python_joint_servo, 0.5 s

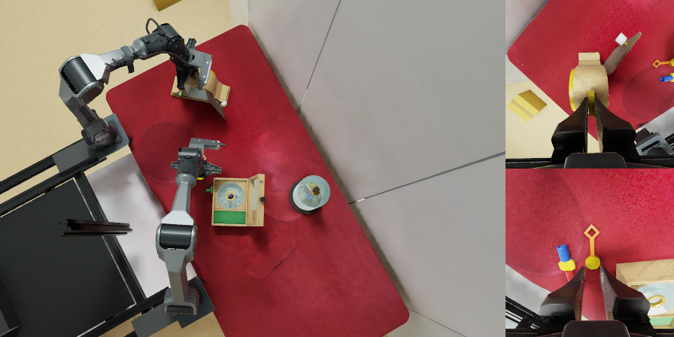R joints 60 127 -89 -1 59 4, 218 48 55, -3 0 -100, 82 -58 -2, 23. L joints 10 101 -74 -9 61 52, 357 321 171, 13 -10 -99, -64 -77 -1, 9. Camera 283 -223 1397, 8 14 -99, 88 -48 0
right.servo_j([1.039, 2.210, -1.547, -0.022, 1.028, 0.068])
right.gripper.move(0.023)
left.servo_j([0.169, 1.754, -1.286, -0.164, 1.066, 0.903])
left.gripper.move(0.009)

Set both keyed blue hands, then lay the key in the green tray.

right.servo_j([1.065, 1.920, -0.984, 0.082, 0.360, 0.049])
right.gripper.move(0.028)
left.servo_j([0.167, 1.753, -1.284, -0.167, 1.072, 0.898])
left.gripper.move(0.000)
